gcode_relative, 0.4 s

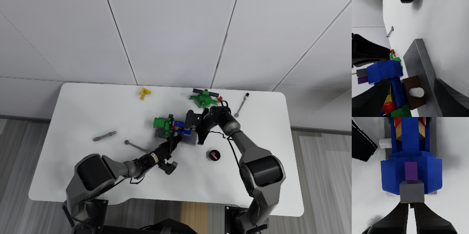R 358 -121 80, 3 27 -96, 99 -15 -1, 7. L 302 -30 61, 63 -64 -43, -27 33 -90, 70. Camera 58 -45 958, 38 3 -92, 5 -100 -1

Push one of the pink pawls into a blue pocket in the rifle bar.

T1 G91 G1 X0.5 Y4.2 Z0.1 A0.0 B0.0 C0.0 S3.1
T2 G91 G1 X0.0 Y0.0 Z0.0 A0.0 B0.0 C0.0 S70.5
